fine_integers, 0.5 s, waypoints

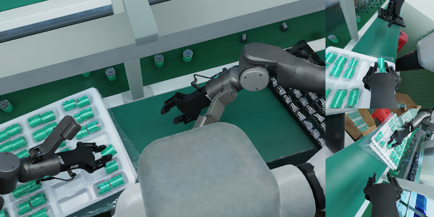R 281 -40 119, 3 72 -69, 54 57 62, 42. L 245 154 74, 8 -81 -58, -91 -30 30, 28. Camera -13 71 1050, 32 -10 -94, -29 -96 0
28115,-4037,11928,-7889,-26078,-11251,4171,24474,15410,7396,19428,-11921,7120,2835

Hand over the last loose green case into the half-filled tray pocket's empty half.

28115,-4037,11928,-7751,-26075,-11275,4264,21157,20369,4596,19294,-16498,7397,1658
